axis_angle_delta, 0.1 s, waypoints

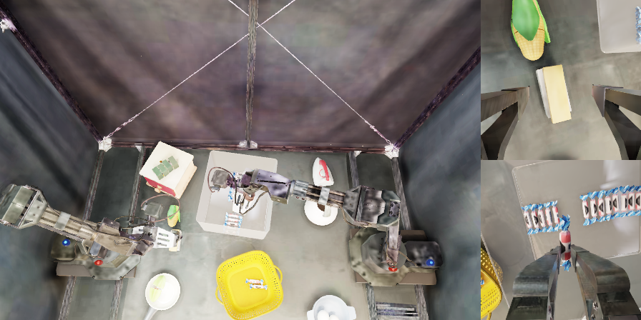R 148 24 166, 5 23 -97, 97 -25 -1, 10. L 44 263 86, 36 -32 -87, -21 -94 26, 62. Camera -220 12 1243, 43 1 -90, 2 -100 0

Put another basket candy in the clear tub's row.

right position: 3.0 1.1 -9.0; rotation: 0.24 -0.04 0.97 6.4; gripper: 0.0
left position: 0.0 0.0 0.0; rotation: 0.12 -0.29 -0.95 0.1
